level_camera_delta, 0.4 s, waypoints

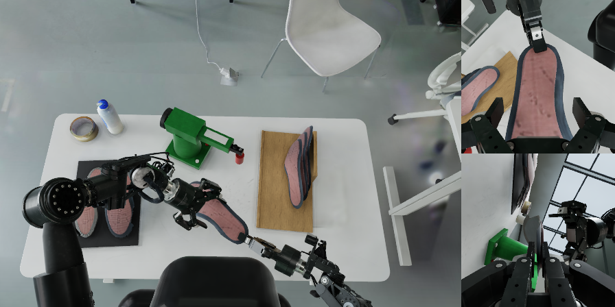R 57 1009 175, -87 13 48, -26 -94 -23, 11. L -23 987 236, 69 68 -23, -61 39 -69, 87. Camera 1179, 2 92 40, 100 -2 0

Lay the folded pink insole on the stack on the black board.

R500500500500500500489 L517516494500500501501
